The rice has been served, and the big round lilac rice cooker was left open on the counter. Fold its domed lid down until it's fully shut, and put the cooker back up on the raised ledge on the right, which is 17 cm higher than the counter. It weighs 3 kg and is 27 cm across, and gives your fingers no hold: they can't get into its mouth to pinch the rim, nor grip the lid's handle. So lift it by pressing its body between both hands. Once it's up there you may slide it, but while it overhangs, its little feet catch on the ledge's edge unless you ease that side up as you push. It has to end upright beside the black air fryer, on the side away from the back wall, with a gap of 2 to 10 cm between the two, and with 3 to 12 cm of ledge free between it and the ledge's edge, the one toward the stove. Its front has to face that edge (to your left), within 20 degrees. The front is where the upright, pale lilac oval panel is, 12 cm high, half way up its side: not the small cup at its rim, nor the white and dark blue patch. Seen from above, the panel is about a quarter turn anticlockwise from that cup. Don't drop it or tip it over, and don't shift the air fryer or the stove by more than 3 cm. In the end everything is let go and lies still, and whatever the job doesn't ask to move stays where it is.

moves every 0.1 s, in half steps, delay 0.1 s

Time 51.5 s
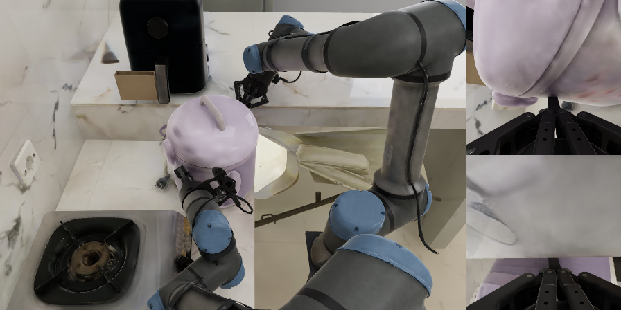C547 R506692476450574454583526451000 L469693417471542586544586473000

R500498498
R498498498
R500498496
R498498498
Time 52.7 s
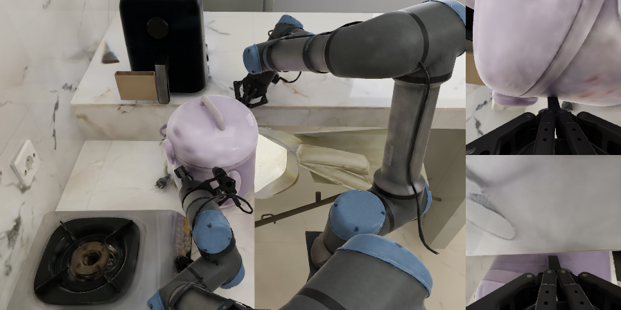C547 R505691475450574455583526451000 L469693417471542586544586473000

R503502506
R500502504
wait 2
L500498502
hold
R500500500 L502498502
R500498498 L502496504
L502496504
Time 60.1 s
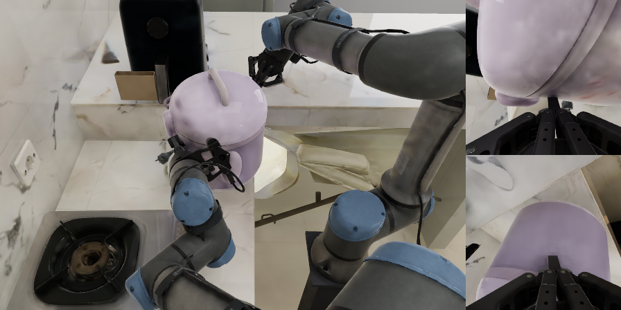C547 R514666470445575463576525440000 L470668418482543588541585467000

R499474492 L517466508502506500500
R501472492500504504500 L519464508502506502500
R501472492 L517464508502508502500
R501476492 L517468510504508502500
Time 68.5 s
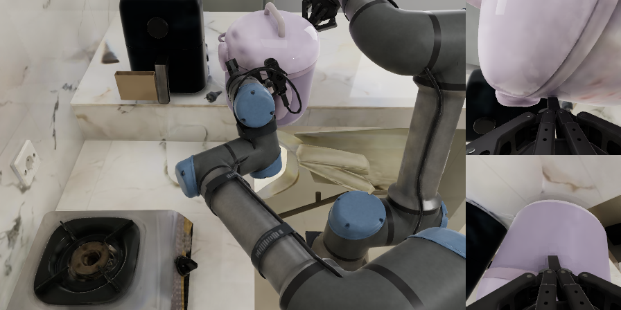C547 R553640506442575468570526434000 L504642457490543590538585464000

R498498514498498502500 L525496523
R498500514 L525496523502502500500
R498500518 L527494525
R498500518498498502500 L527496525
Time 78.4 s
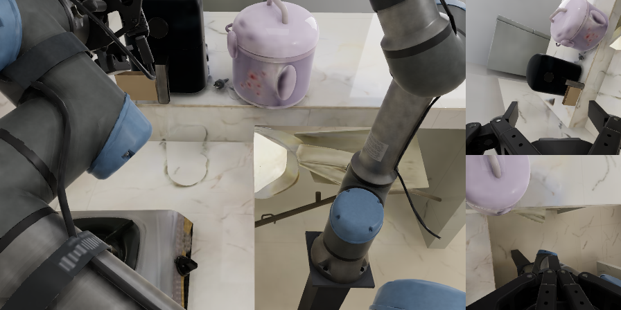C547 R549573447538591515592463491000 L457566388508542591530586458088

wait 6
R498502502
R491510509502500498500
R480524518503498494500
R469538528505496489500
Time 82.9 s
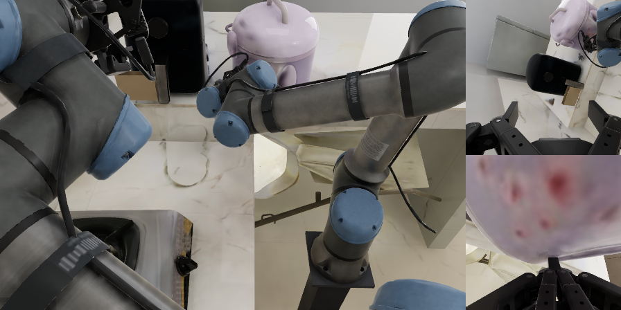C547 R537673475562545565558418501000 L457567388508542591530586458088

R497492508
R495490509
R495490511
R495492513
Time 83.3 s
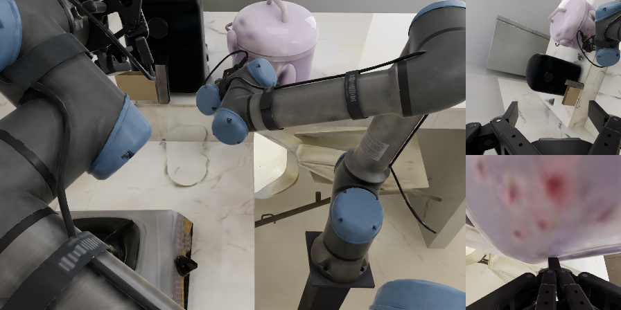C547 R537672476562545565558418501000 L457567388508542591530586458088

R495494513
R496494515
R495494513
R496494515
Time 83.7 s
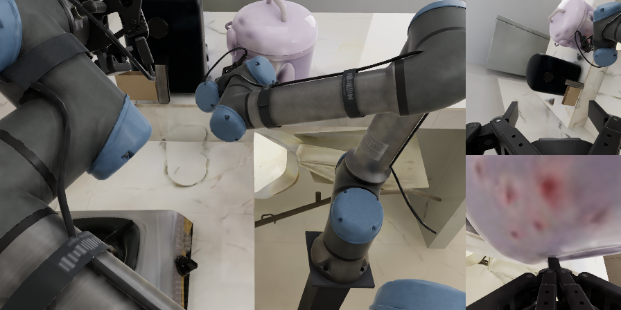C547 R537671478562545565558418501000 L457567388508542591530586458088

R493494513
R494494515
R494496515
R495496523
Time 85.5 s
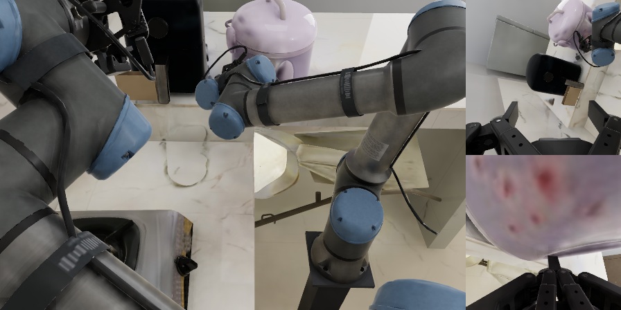C547 R537671480562545565557418502000 L457567388508542591530586458088

R499500510
R499500510
R499500512
R497500512
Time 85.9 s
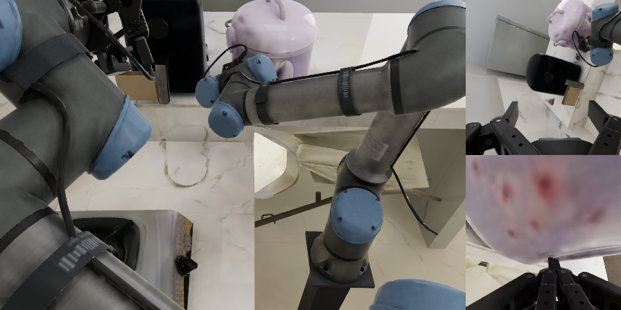C547 R537671481562545565557418502000 L457567388508542591530586458088

R496500517
R495498511
R492494519
R492494521
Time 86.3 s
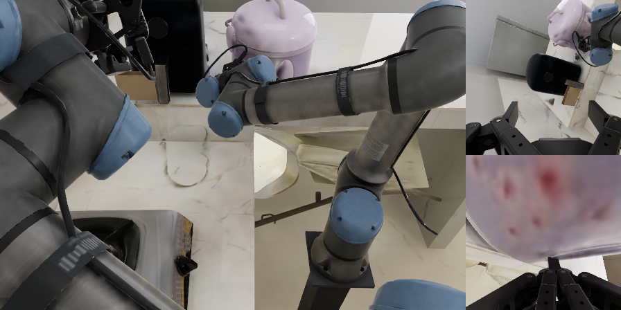C547 R537671483562545564557418502000 L457567388508542591530586458088

R495498513
R495498513
R496500519
R498498514
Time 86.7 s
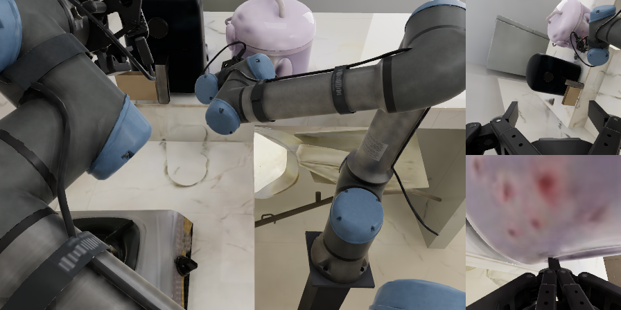C547 R536671485562545564557418502000 L457567388508542591530586458088

R496500515
R496500519
R495500511
R495498513
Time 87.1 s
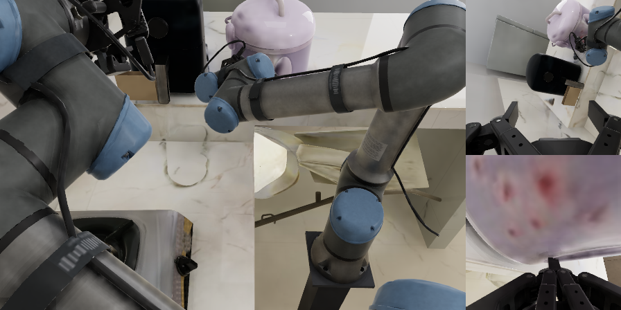C547 R536671486562545564557418502000 L457567388508542591530586458088

R494498515
R494500519
R492500517
R493500523
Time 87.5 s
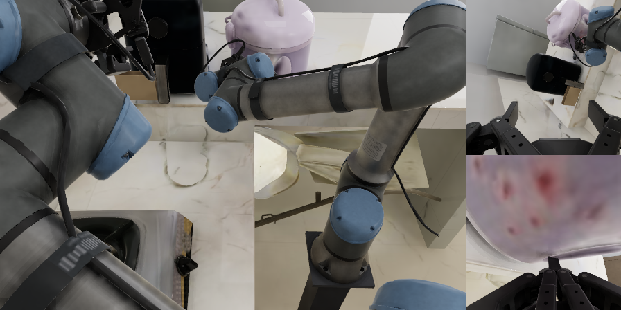C547 R536671487562545564557418502000 L457567388508542591530586458088

R495498511
R492498519
R495498523
R497498512
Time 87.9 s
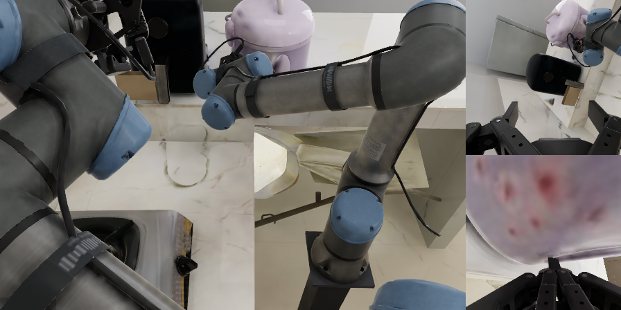C547 R535671489562545564557418502000 L457567388508542591530586458088

R500500500
R500500500
R501500492
hold
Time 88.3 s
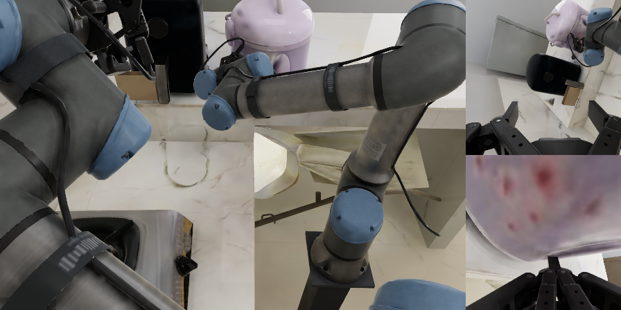C547 R535671489562545565557418502000 L457567388508542591530586458088

hold
R498500502
R499500506
R499498508
R499498508
R499498508
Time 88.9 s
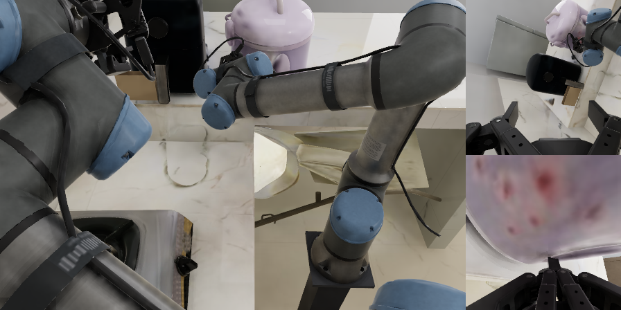C547 R535671490562545565557418502000 L457567388508542591530586458088

R499500508
R499498510
R498500514
R500500500
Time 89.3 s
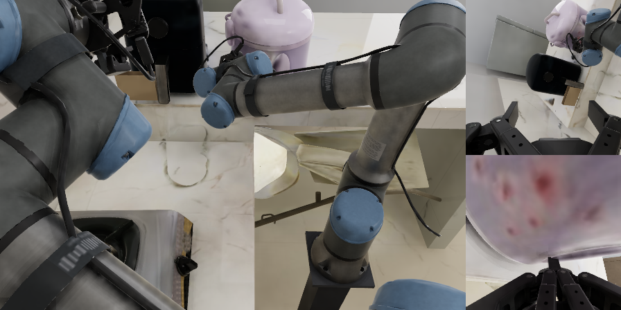C547 R535671491562545564557418502000 L457567388508542591530586458088

hold
R500496484
R499496488
R499496490
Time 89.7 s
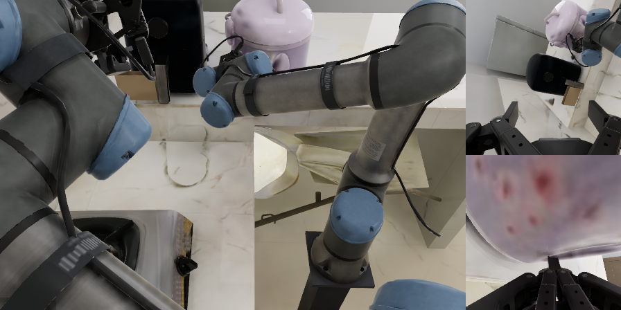C547 R535670490562545564557418502000 L457567388508542591530586458088

R502500500
hold
R504502496499500488500
R506504495499502478500
R506506495500502468500
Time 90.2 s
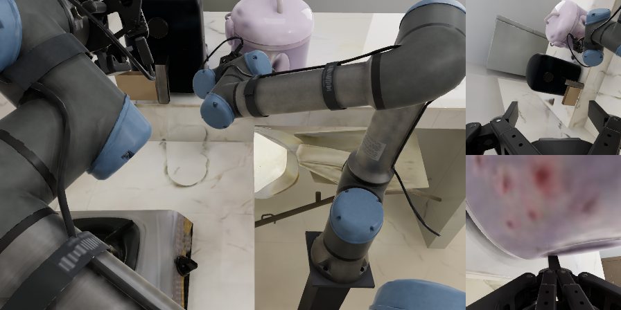C547 R535670489565541564552414502000 L457567388508542591530586458088

R504504500502502464500
R502502500502502464500
R500500502502502466500
R500500504502502480500
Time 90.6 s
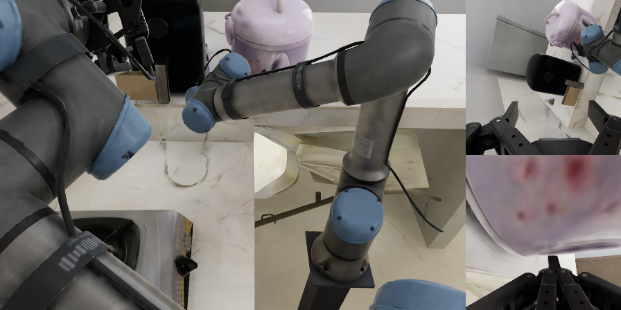C547 R536671489573526563534406501000 L457567388508542591530586458088

R501500506501500492500
R501500506
R503500506
R503498506
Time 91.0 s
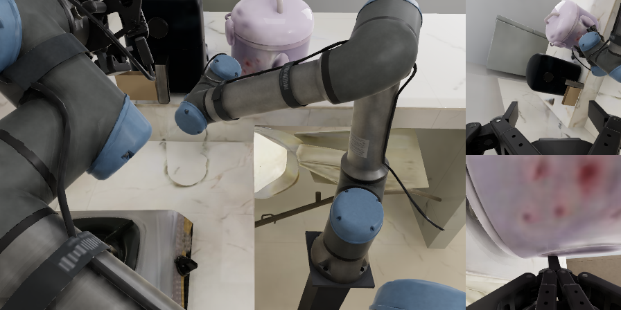C547 R536671490574521563528404500000 L457567388508542591530586458088

R503498508
R501496508
R501496508
R501498508
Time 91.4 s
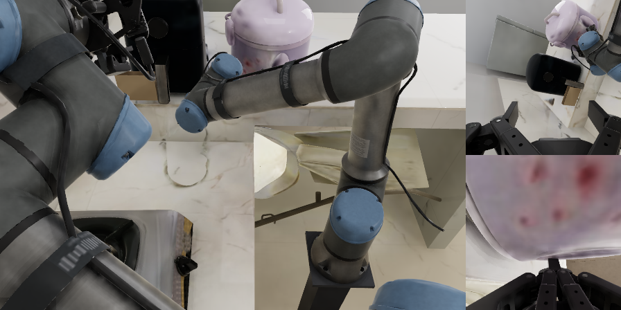C547 R537670491574522563528404500000 L457567388508542591530586458088

R501498510
R501498510
R499498512
R497498510
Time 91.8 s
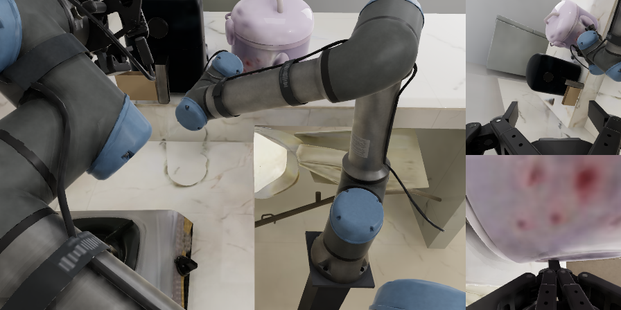C547 R537670492575522563528404500000 L457567388508542591530586458088

R493496511
R496498517
R496496515
R495496523
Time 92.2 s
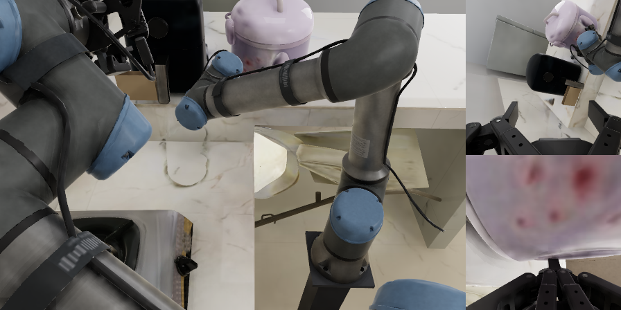C547 R537669494575522563528404500000 L457567388508542591530586458088

R497496512
R497496512
R495496513
R495496511
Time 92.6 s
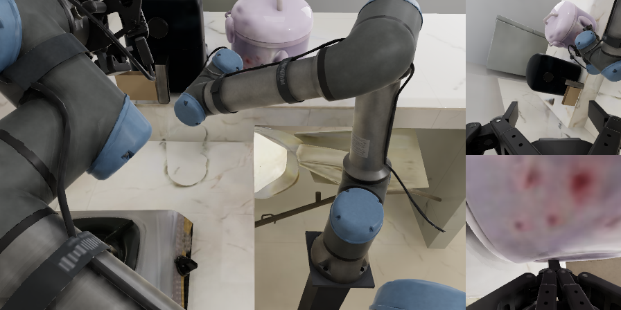C547 R537669496575522563528404500000 L457567388508542591530586458088

R495496511
R495496511
R494496517
R497498510
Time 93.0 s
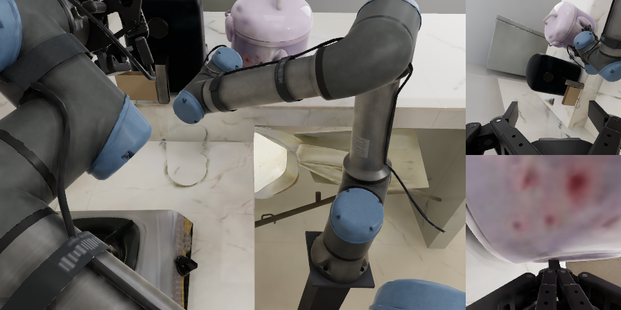C547 R536669497575522563528404500000 L457567388508542591530586458088

R495496513
R496496519
R495496513
R497496510
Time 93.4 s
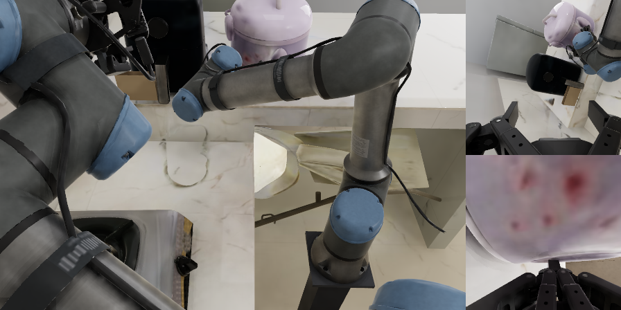C547 R536668498575522563528404500000 L457567388508542591530586458088

R495496511
R496496517
R495496513
R495496511
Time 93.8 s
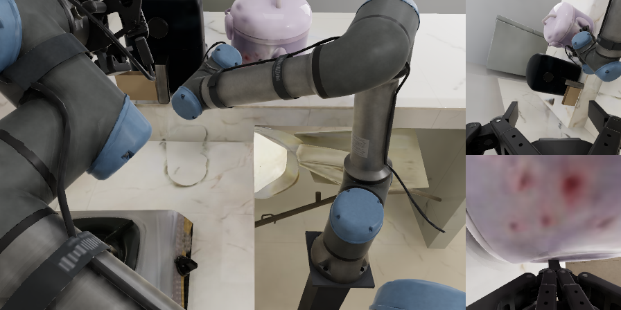C547 R536668500575522563528404500000 L457567388508542591530586458088

R495496511
R497498508
R497498508
R495498507
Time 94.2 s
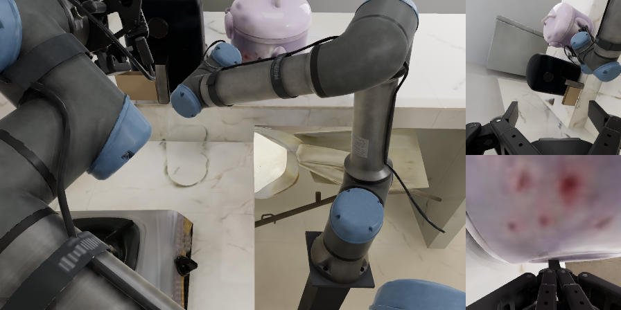C547 R535667501575522563528404500000 L457567388508542591530586458088

R495496507
R495496507
R497496508
R497496508
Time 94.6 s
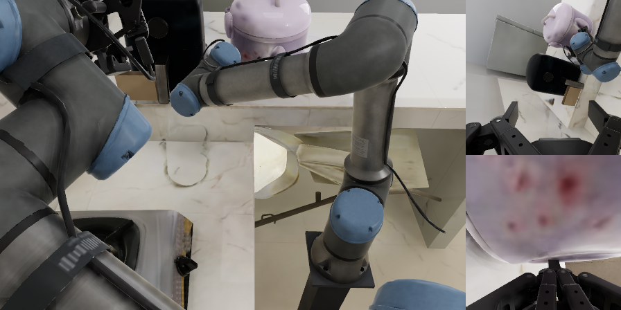C547 R535667502575522563528404500000 L457567388508542591530586458088

R497498506
R497498506
R497498506
R497496508
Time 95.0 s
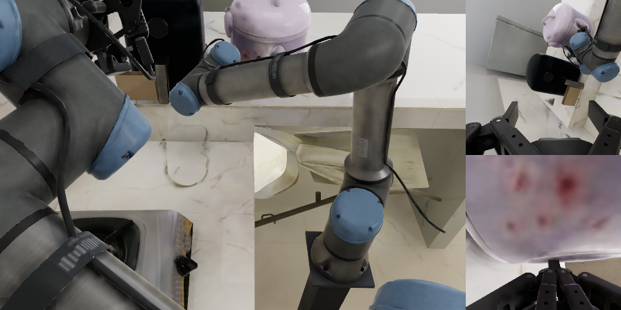C547 R534667502575522563528404500000 L457567388508542591530586458088

R497496506
R497496506
R497498506
R497496508
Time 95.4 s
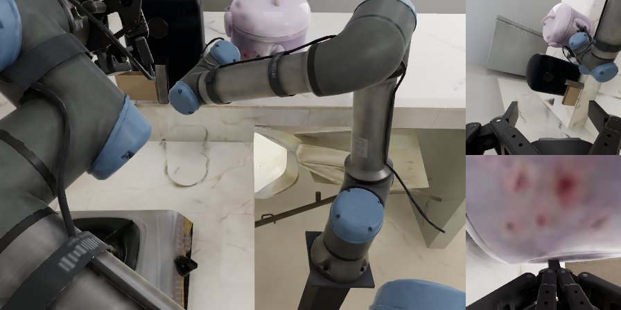C547 R534666503575522563528404500000 L457567388508542591530586458088

R497498506
R496498504
R496498502
R498498502
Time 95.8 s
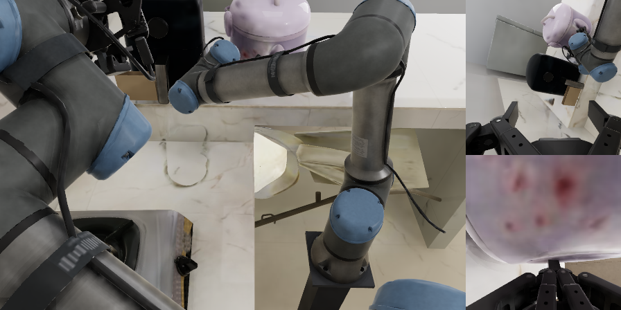C547 R534666503575522563528404500000 L457567388508542591530586458088

R498498502
R500500500
hold
R500500498
R500498496
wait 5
R499484476
R499468454
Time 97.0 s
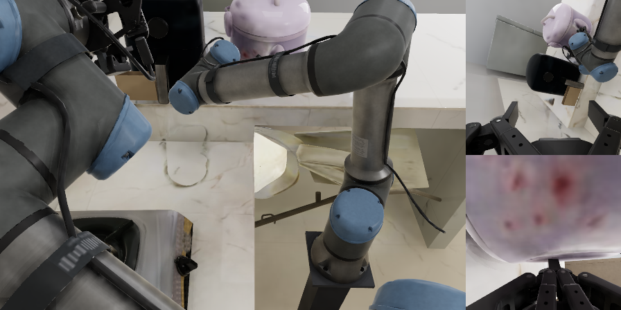C547 R534665502574521563528404500000 L457567388508542591530586458088

R511446424500500500540
R524436413500500500540
R541428405500500500540
R548430410500500500540
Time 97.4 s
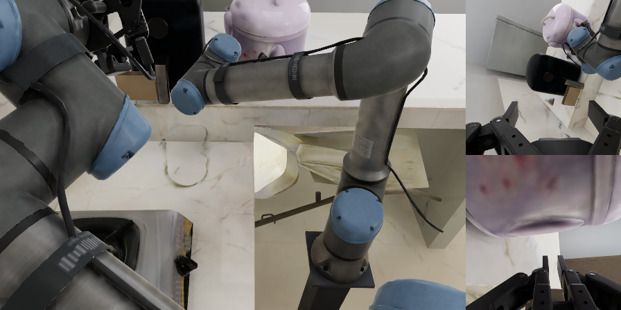C547 R538654487574521563528404500026 L457567388508542591530586458088

R554430411500500500540
R554430411500500500540
R534456444500500500537
R514482478500500500524
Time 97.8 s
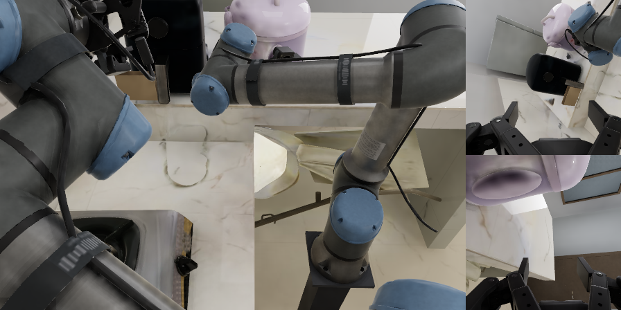C547 R547642471574521563528404500075 L457567388508542591530586458088

R500502500500500500512
hold
hold
hold
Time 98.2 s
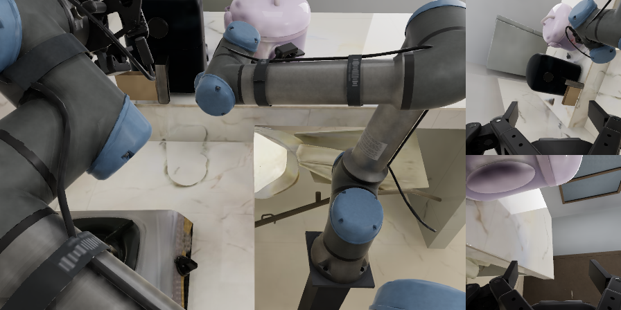C547 R547642472574521563528404500087 L457567388508542591530586458088

hold
hold
hold
hold
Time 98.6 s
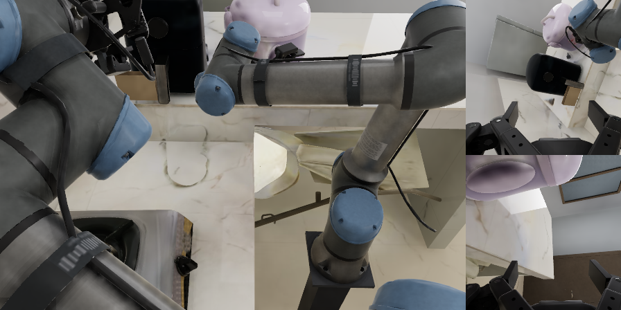C547 R547642472574521563528404500087 L457567388508542591530586458088

hold
hold
hold
hold
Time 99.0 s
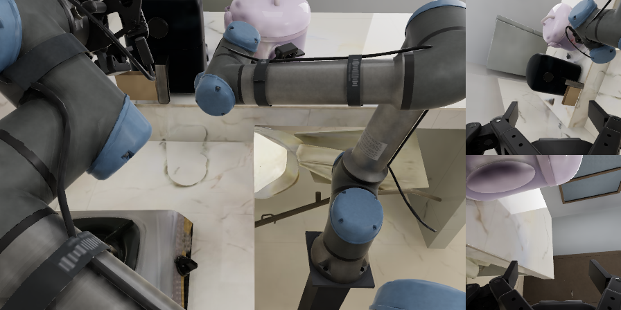C547 R547642472574521563528404500087 L457567388508542591530586458088

hold
hold
hold
hold
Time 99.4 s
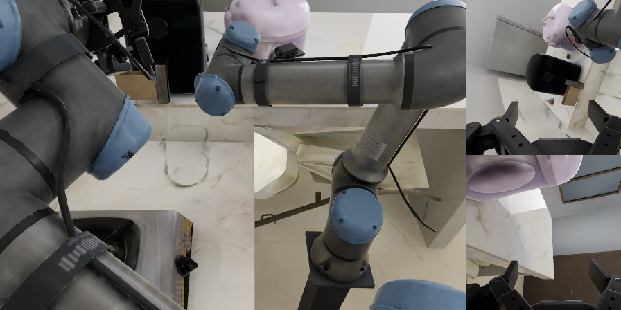C547 R547642471574521563528404500087 L457567388508542591530586458088

done
